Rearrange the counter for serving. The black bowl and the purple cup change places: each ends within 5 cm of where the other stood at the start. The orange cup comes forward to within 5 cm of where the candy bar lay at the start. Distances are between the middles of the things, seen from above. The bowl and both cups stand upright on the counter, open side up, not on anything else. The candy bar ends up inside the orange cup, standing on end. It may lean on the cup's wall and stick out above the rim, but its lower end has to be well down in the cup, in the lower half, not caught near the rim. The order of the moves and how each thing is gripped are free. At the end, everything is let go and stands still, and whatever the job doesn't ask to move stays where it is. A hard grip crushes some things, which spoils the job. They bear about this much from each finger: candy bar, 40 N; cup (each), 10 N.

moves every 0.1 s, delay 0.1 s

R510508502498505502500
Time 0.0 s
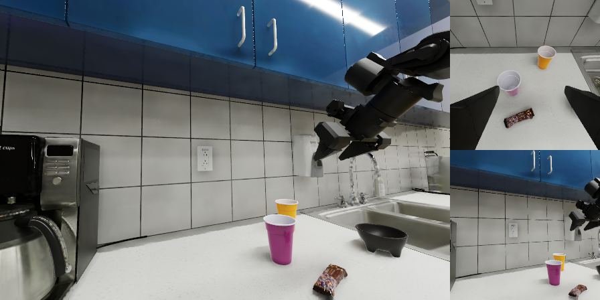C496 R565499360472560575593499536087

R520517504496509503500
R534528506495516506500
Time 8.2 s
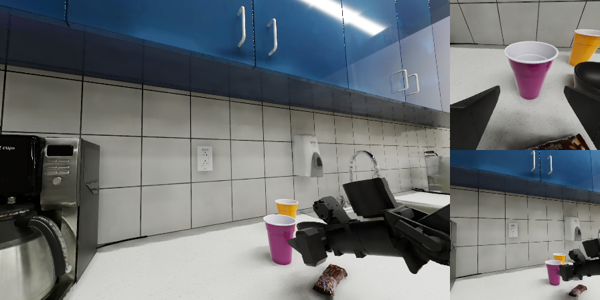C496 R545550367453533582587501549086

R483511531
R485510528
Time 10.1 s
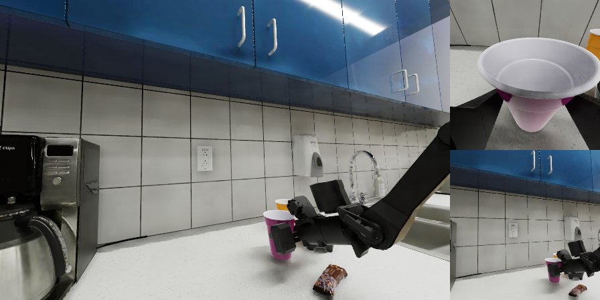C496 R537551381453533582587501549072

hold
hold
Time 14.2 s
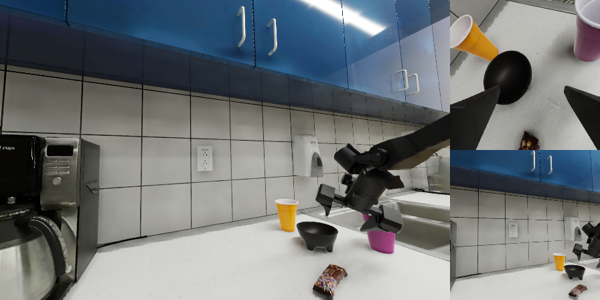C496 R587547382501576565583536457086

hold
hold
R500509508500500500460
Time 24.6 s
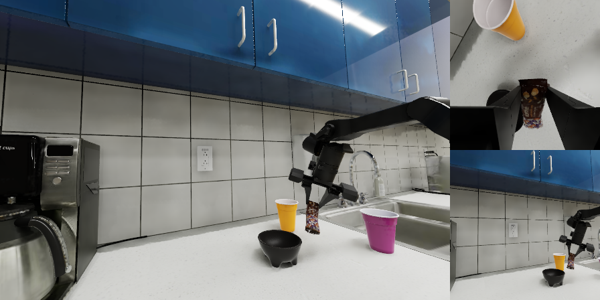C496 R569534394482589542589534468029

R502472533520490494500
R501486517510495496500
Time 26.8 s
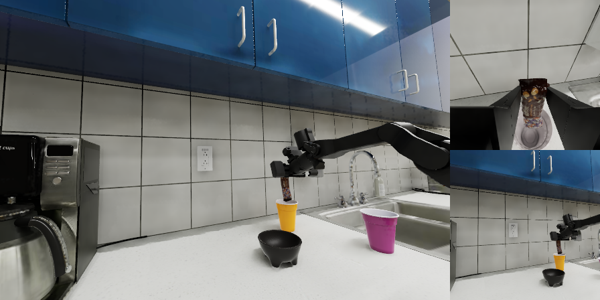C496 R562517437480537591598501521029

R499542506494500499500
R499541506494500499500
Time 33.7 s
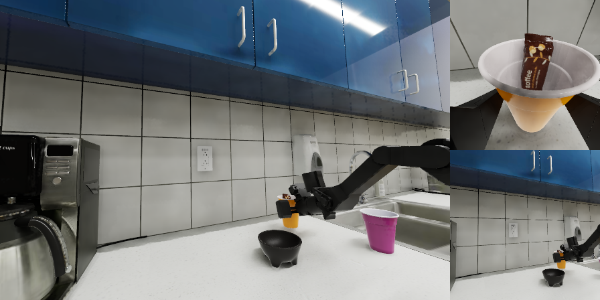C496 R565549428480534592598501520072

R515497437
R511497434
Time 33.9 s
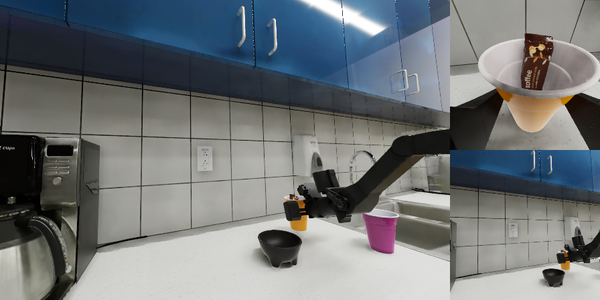C496 R568548416481534592598501520072

R504500432500497500500
R499501432500496500500
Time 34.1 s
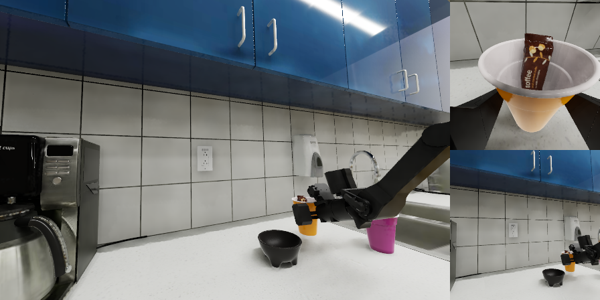C496 R570547403481533592598501520072

R491504433500494500500
R486506434500492500500
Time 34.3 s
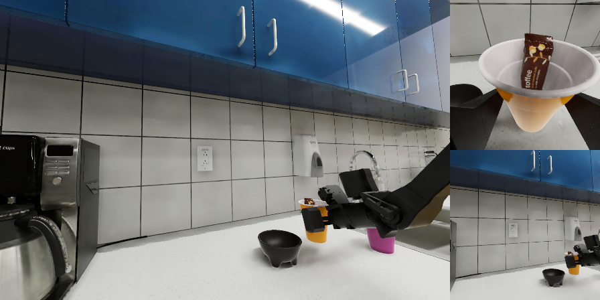C496 R570547389477533592597501524072

R479509436500489500500
R476510439500488500500
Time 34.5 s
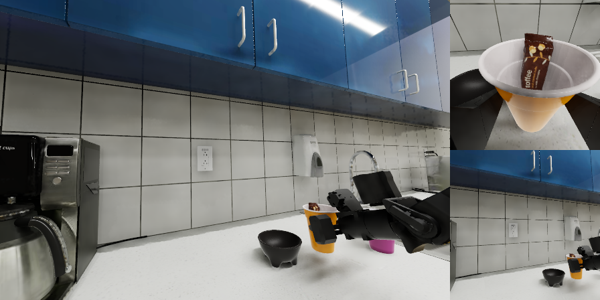C496 R565548373470533590595501531072

R478513452500489500500
R483518464500491500500
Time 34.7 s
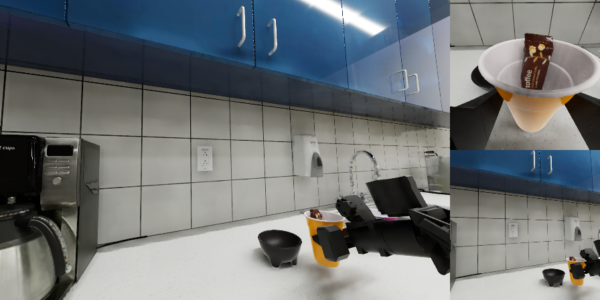C496 R561550364464533587593501538072

R492516482500496500500
R498514494
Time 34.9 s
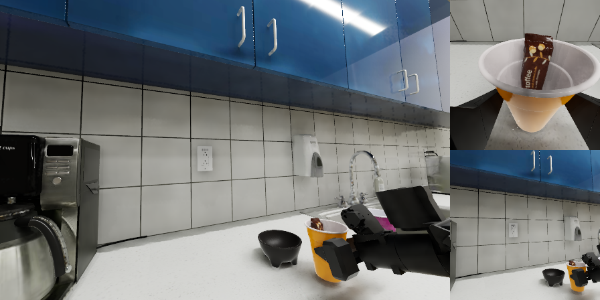C496 R558553358460533585591501543072

R501507500
R501503499
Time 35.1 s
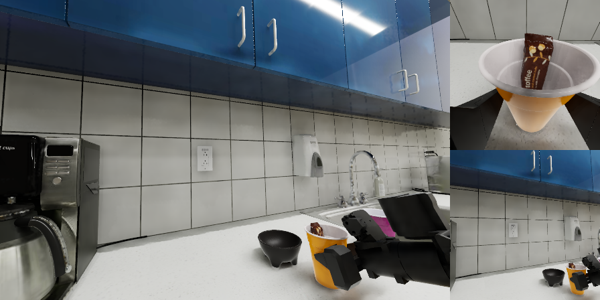C496 R558555357459533585590501543072

R500501500
hold
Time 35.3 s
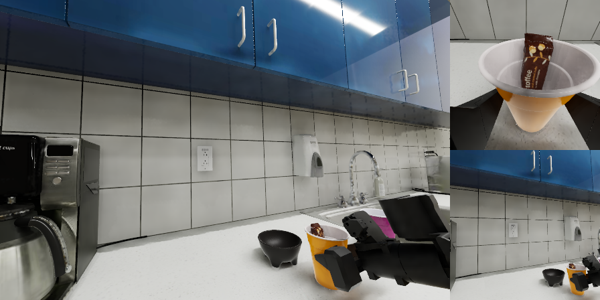C496 R558555357459533585590501543072

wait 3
R501500499500500500514
R501500499500500500514
R505496488500499500507
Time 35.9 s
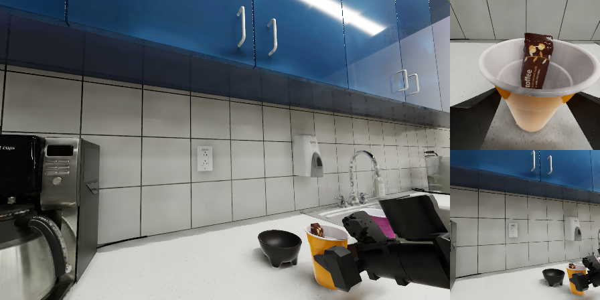C496 R558556357459533585590501543083

R510492479
R515483468499500499500
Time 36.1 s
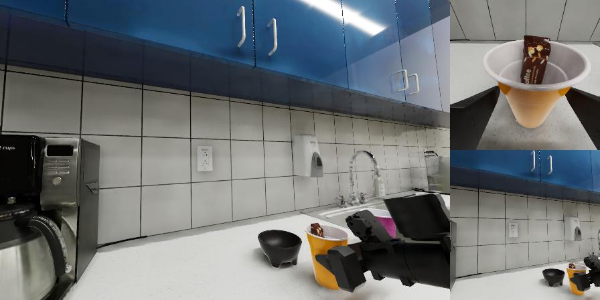C496 R559554355459532585590501543086

R517477462497500498500
R514465470492500496500
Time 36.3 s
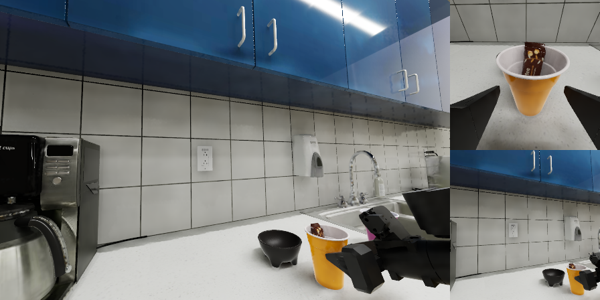C496 R563549346459535584590501543086

R510456480489500495500
R506457489491500496500
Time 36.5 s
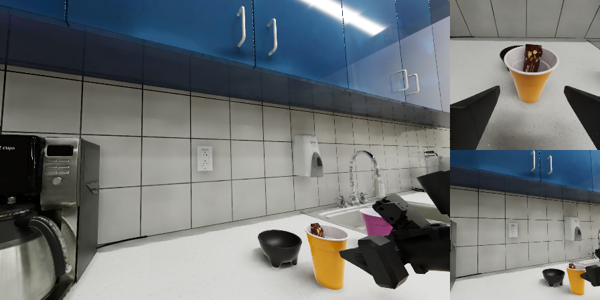C496 R565540342461543582590501543086

R504469492493500497500
R501485496496500498500
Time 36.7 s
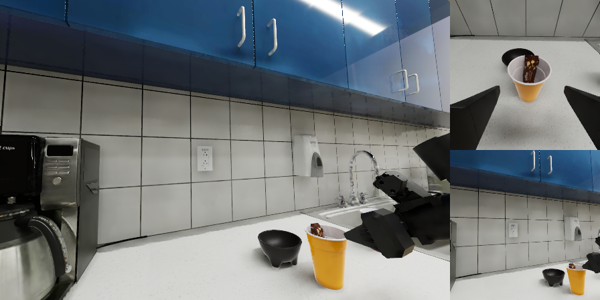C496 R566535341462547580590501543086

R500495498
hold
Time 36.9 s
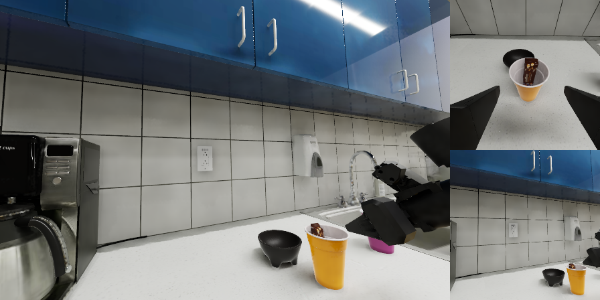C496 R566533340462549579590501543086

hold
hold
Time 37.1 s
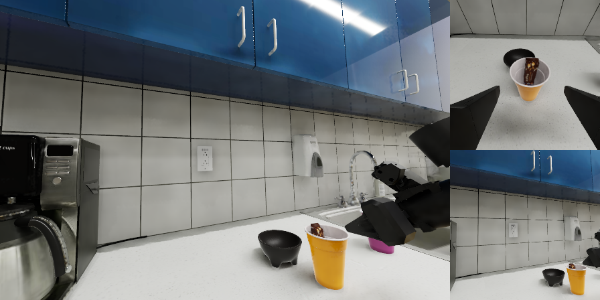C496 R566533340462549578590501543086

hold
hold
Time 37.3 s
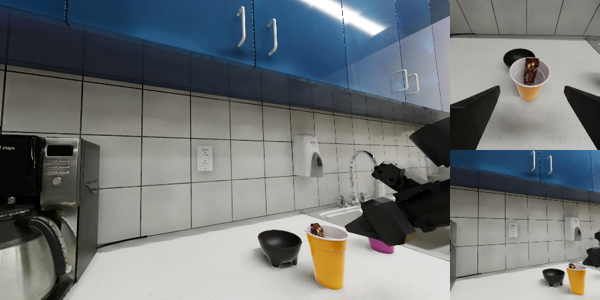C496 R566533340462549578590501543086

hold
hold
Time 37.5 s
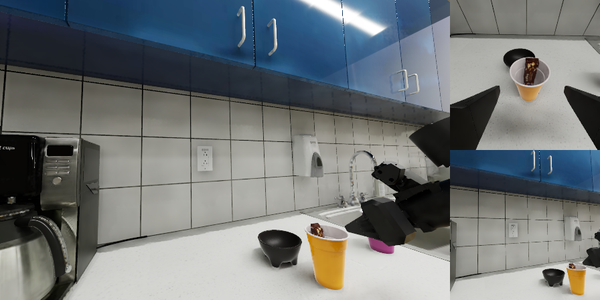C496 R566533340462549578590501543086

hold
hold
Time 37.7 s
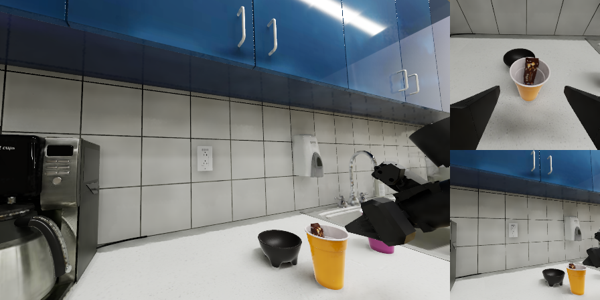C496 R566533340462549578590501543086

hold
hold
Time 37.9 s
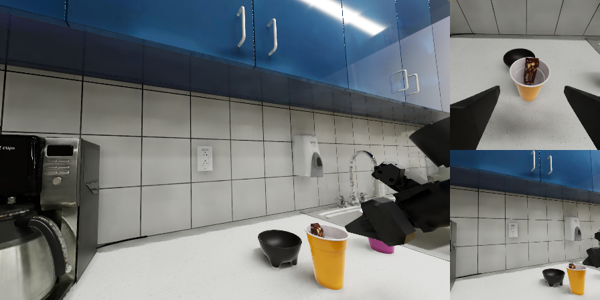C496 R566533340462549578590501543086

hold
hold
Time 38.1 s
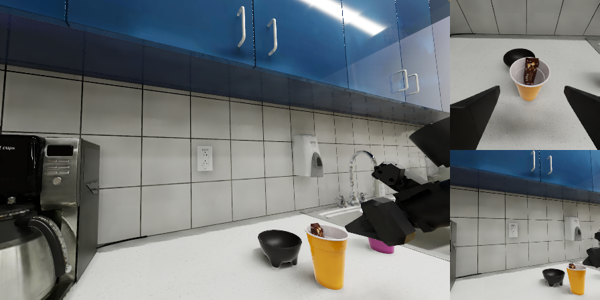C496 R566533340462549578590501543086

done
